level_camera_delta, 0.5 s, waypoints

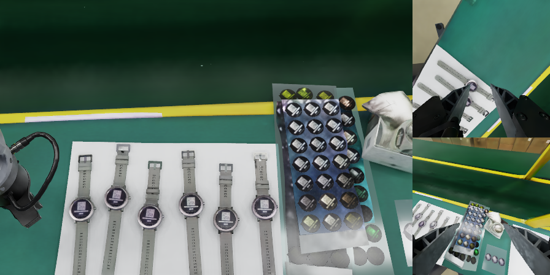R 305 509 261, -18 81 55, 95 0 31, 82. L -288 726 181, 0 100 0, -64 0 77, 39. Camera 847, 0 93 37, 100 0 0

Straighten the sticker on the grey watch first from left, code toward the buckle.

L488492501501500500499
